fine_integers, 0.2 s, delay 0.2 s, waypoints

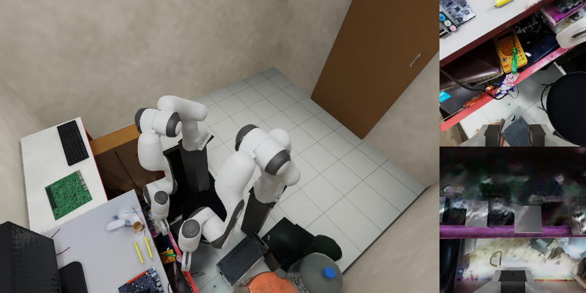R 526 -84 122, 25 -9 -96, -35 -94 0, 0. L 542 181 291, 14 -9 -99, -80 -60 -6, 24. Camera 624 441 1429, -46 -36 -81, -62 78 0
52610,-8408,12209,30178,-5387,4040,0,54168,18118,29075,27847,-13954,2619,2377

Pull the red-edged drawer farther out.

52716,-8316,11240,30180,-5396,4088,0,55489,17529,28257,27431,-14664,2894,2525
